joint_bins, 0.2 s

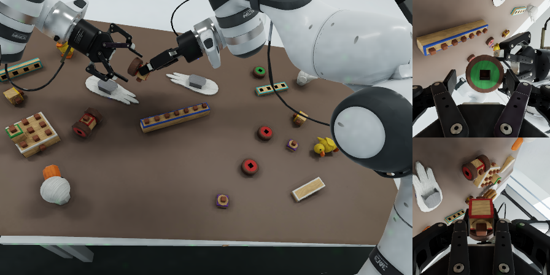R joints 16 34 9 -88 65 109 114, 554 81 163, -32 84 -44, -70 10 70, 32. L joints -13 19 1 -108 -66 102 -8, 555 111 166, -20 -88 -44, 59 -46 66, 74. Camera 8 11 714, 52 -15 -84, -2 -99 16

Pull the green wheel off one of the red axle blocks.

128 128 128 128 128 128 128 0 127 128 128 128 128 128 128 98
